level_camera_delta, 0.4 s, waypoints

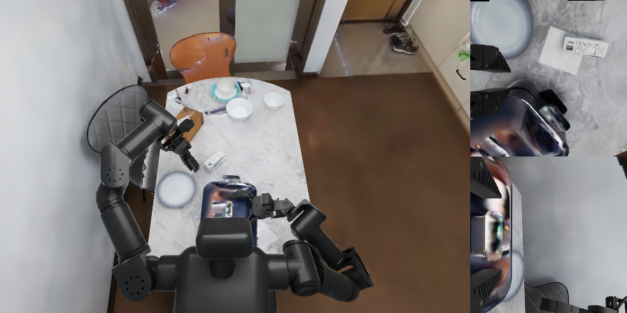R -17 1073 356, -94 34 4, 4 -1 100, 101. L -168 1063 547, 31 92 -24, 74 -39 -55, 25. Camera 1285, 1 87 50, 100 -2 0

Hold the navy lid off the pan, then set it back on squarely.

R499500500500500500496 L500500500500500500499
